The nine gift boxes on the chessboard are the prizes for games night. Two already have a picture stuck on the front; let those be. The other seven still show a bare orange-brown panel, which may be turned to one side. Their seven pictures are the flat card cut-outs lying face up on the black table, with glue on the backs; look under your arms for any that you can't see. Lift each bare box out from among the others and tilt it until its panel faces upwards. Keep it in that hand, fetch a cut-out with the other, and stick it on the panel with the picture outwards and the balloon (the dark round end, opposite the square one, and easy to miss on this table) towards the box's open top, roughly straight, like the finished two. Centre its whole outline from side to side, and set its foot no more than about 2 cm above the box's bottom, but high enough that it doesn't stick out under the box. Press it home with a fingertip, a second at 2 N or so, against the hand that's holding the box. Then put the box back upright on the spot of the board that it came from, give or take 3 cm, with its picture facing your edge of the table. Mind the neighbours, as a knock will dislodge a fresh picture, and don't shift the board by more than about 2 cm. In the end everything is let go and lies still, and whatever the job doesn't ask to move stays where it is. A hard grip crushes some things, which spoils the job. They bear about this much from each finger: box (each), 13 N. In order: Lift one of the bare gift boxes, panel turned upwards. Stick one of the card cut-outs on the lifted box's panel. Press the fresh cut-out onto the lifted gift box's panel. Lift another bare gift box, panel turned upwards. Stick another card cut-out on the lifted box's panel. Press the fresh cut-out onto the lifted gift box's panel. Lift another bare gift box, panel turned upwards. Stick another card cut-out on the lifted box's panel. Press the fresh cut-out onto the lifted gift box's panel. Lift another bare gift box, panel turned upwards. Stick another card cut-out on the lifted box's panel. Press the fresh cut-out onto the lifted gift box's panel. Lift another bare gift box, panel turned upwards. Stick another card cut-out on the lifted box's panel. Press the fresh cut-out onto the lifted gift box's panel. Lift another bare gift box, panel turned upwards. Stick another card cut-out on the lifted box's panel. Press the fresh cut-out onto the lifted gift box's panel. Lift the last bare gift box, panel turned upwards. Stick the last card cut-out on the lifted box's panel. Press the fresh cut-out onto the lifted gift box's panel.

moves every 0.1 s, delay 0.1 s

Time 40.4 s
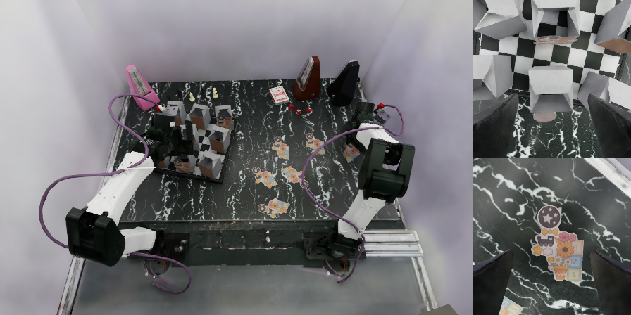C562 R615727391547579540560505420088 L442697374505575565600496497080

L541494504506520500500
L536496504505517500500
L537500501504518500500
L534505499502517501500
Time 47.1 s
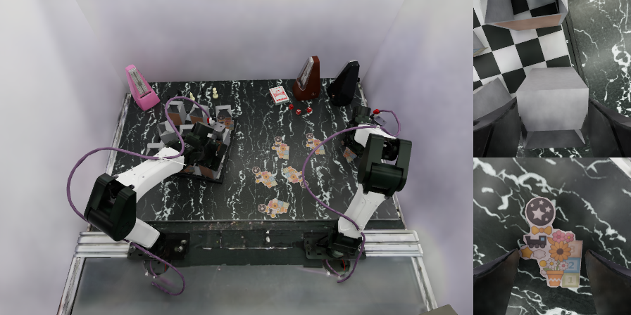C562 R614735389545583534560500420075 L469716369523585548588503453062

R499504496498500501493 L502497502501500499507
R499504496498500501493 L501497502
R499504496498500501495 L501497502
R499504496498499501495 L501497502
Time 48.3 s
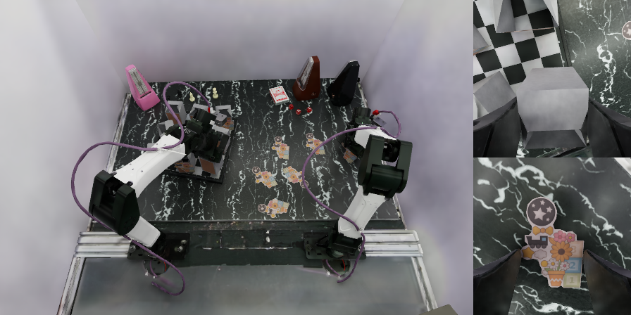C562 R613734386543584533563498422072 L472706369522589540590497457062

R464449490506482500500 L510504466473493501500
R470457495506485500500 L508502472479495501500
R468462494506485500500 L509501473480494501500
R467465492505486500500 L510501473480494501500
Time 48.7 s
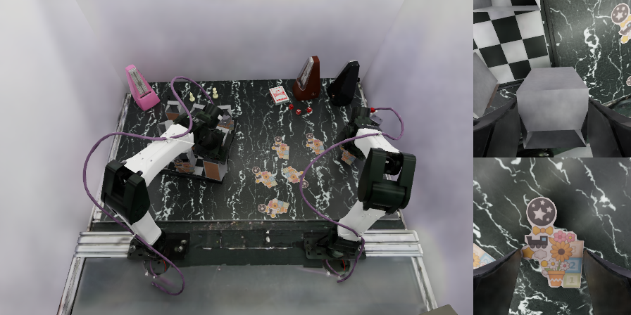C562 R606725381538584538572499431072 L475706364519595523593490464062

R461464486504485500500 L514500472478493501500
R468465493506487500500 L510501475481494500500
R468464492507487500500 L510502473480494501500
R468467488506487500500 L511501472480493501500
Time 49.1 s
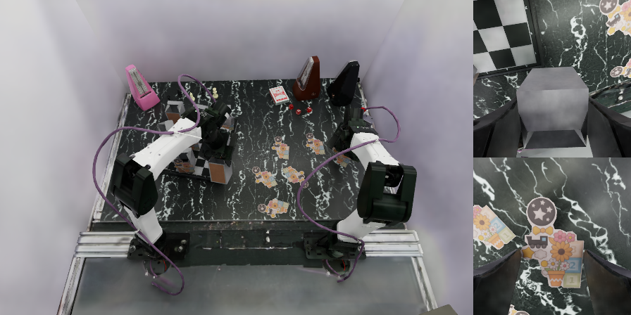C562 R597719376534584542580498439072 L480706361518598511594486470062

R462467482505485500500 L516499472478493501500
R468469489506488501500 L512501475481494501500
R469469488507488501500 L511501473480494501500
R468471486506488501500 L511501471479493502500
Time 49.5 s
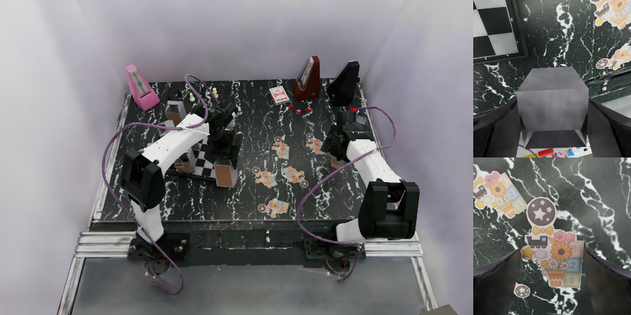C562 R588714371529584546586498449072 L485706357518598500596482477062

R462471480506485501500 L516499471478492502500
R468472486506488501500 L513500474481494502500
R471472485507488501500 L513501472480494502500
R470474483506488501500 L512500471479493502500
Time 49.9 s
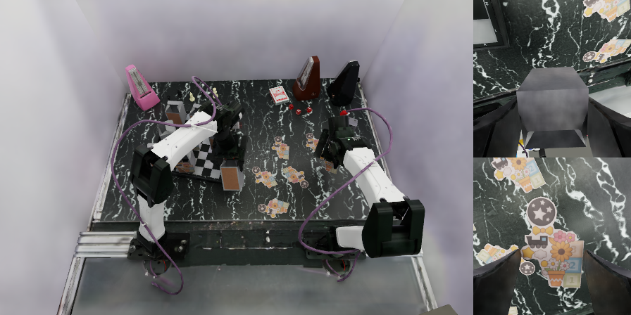C562 R579710366524583550591499458072 L490706354519598490597480484062

R463473478506485501500 L516499470477492502500
R472475484506489502500 L512500474480493502500
R474474483507489502500 L512500472479493502500
R473476480506489502500 L513499472479492502500
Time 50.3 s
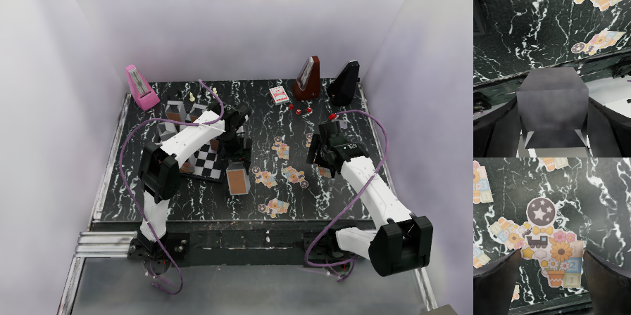C562 R569705359516582554596500472072 L495707349520595477597479494062

R466474476506486502500 L517499471477491502500
R463471473508485502500 L519500470475491502500
R466471473508486503500 L519502470474490502500
R468471473509488503500 L518501471474489502500
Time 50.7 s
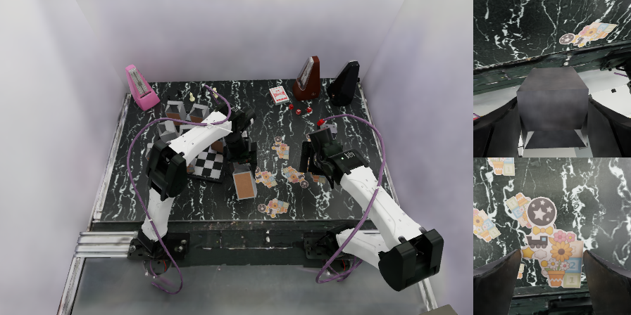C562 R559701351507582557599500488072 L500708345521591465598478503062

R467471474509487504500 L517501472474489502500
R466470475510487505500 L517500473474489502500
R466469477510488506500 L516500474474489501500
R465468479511488508500 L513501474474489502500
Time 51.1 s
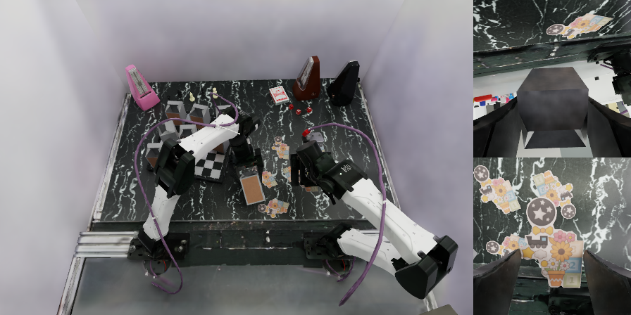C562 R548698341496580559600500507072 L506711340525584453597480515062

R463466480511488510500 L511502475473489502500
R464465482512489511500 L509504475474489503500
R462466482511489513500 L506508475474490505500
R461469481510488514500 L503509476475491506500
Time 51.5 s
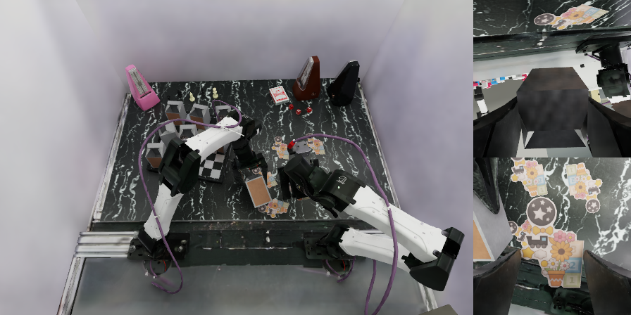C562 R537695333484578560597501525072 L510712337530576442595483527062

R461471481509489514500 L502508478477492506500
R470471490508493513500 L500505481481494505500
R473474492507495513500 L499503483484494504500
R474477495507496513500 L499501484485495504500
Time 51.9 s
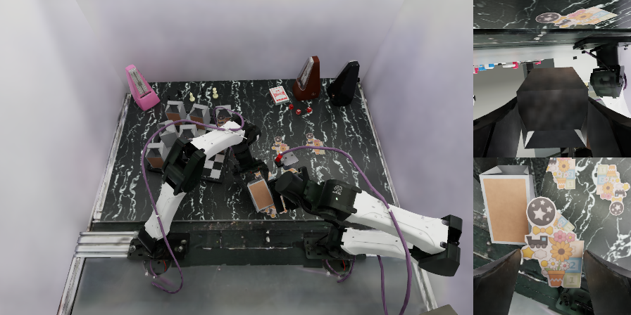C562 R529694325473576559592503539072 L511715334531570435594490534062

R472479493506495513500 L498501484486496504500
R472481492506495512500 L498499485486496504500
R477483495505497511500 L498500485487497504500
R480485497504498510500 L497501485487497504500
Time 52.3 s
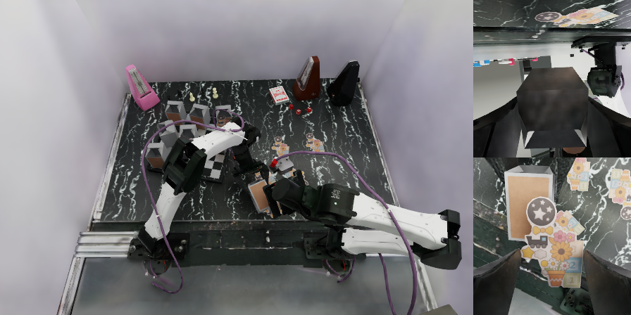C562 R524693322467574558589504545072 L512715333532568434593491536062

R482486498504499510500 L497501486488497504500
R483487498504499510500 L496501486488498503500
R483489497504498509500 L496500487489498503500
R483489498503498509500 L496499487489498503500
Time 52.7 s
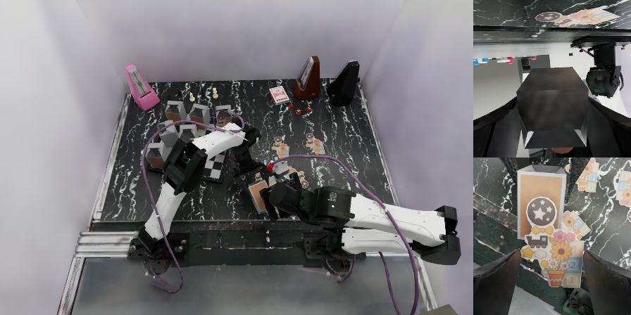C562 R522694320465574557588504548072 L512716332532567433593492537062

R484488499503499509500 L496499488490498503500
R485486500503500509500 L497498491492499503500
R486485501503500510500 L498497494495499502500
R488485502503501510500 L499497497
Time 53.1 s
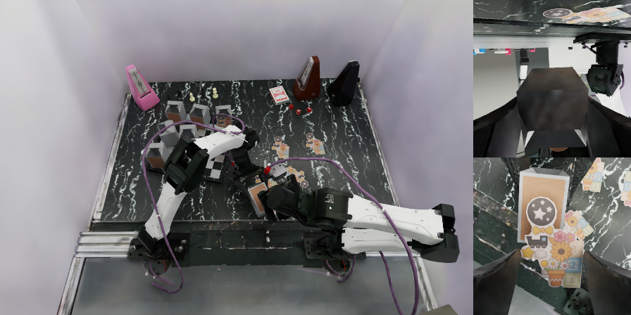C562 R521695319464574557586504550072 L511716330532562428592497539062

R488484502503501510500 L499498499
R489484502503501509500
R490485502503501509500
R493487502502501507500
